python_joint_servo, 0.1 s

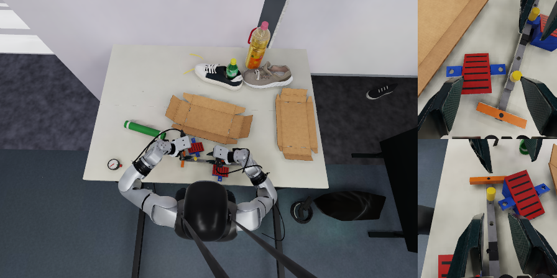R joints -29 -38 21 -22 21 42 58, 242 3 75, 4 87 -49, 100 -5 -2, 25. L joints -40 65 -27 -21 -39 51 -50, 272 90 83, 21 -66 -72, -95 -30 0, 63. Camera 14 4 1000, 33 0 -95, 6 -100 2
right.servo_j([-0.514, -0.661, 0.365, -0.375, 0.371, 0.739, 1.019])
right.gripper.move(0.025)
left.servo_j([-0.703, 1.142, -0.476, -0.374, -0.686, 0.881, -0.876])
left.gripper.move(0.063)

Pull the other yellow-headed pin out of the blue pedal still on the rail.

right.servo_j([-0.430, -0.756, 0.262, -0.355, 0.404, 0.615, 1.117])
right.gripper.move(0.026)
left.servo_j([-0.741, 1.099, -0.505, -0.467, -0.705, 0.926, -0.866])
left.gripper.move(0.064)
